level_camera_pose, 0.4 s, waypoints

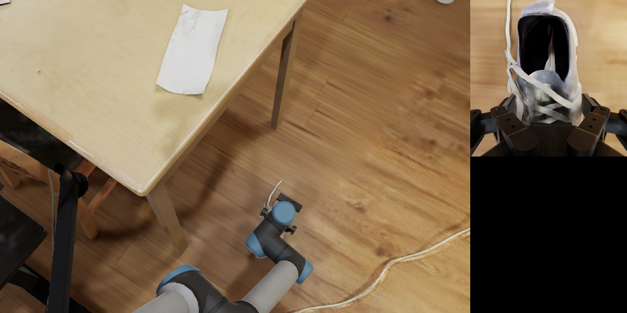R 157 1684 480, 0 99 16, 85 8 -52, 78. Camera 1776, 0 91 41, 100 0 0
R539921370500599516585508448078

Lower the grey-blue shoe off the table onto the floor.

R539921370500599516585508448085
